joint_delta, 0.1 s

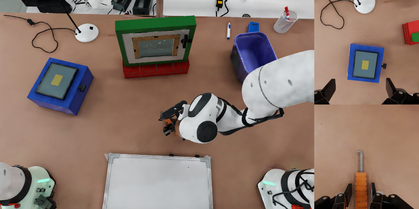R joints 37 27 18 -132 -102 166 116, 275 -68 21, 36 25 -90, 58 -82 0, 39. L joints 1 -3 -9 -94 1 90 -1, 535 466 477, -1 0 -100, -11 -99 1, 89. Camera 0 2 927, 38 0 -93, 1 -100 1

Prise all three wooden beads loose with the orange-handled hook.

R505507496508498494502501
